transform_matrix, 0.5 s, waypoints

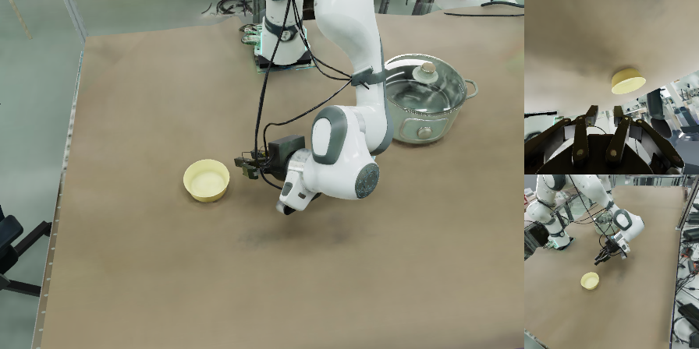R 505 -172 118, -63 -55 -54, 52 -82 23, 32. Camera 1159 -229 989, -57 8 -82, 14 99 0
matrix: 0.571 0.522 -0.634 0.505 0.135 -0.821 -0.554 -0.172 -0.810 0.231 -0.540 0.118; gripper: 0.032

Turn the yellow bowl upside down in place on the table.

matrix: 0.584 0.492 -0.646 0.509 0.090 -0.830 -0.550 -0.195 -0.807 0.263 -0.529 0.097
